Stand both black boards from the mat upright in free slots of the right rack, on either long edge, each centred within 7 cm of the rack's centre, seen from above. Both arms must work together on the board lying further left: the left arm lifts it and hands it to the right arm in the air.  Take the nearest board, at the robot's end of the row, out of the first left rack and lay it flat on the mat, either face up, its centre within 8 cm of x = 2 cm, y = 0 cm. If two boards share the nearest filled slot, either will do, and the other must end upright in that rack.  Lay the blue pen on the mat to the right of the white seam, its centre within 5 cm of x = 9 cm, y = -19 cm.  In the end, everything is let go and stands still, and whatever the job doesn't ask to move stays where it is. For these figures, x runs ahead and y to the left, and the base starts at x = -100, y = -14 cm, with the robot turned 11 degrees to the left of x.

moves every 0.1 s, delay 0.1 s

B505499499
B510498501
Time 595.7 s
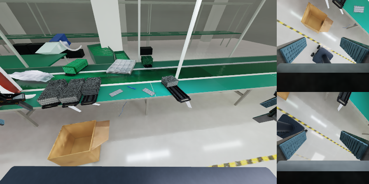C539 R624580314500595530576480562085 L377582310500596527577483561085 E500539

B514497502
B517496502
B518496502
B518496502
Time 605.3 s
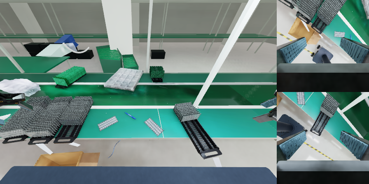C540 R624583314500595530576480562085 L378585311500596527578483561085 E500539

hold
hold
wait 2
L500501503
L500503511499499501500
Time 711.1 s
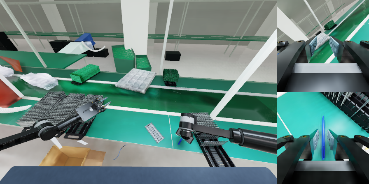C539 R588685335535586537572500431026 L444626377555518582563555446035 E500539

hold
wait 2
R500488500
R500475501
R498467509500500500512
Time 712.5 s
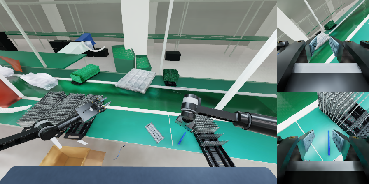C539 R586662344535586537572500431049 L444626377555518582563555446035 E500539

hold
hold
hold
hold
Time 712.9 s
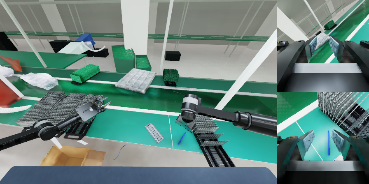C539 R586662344535586537572500431049 L444626377555518582563555446035 E500539

hold
hold
hold
hold
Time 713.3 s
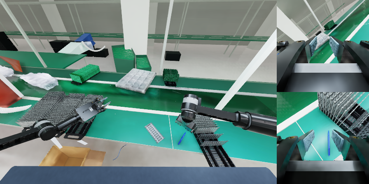C539 R586662344535586537572500431049 L444626377555518582563555446035 E500539

hold
hold
hold
hold
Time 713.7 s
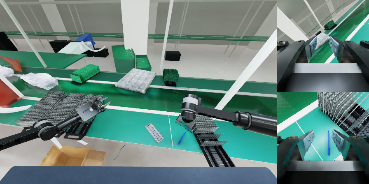C539 R586662344535586537572500431049 L444626377555518582563555446035 E500539

done
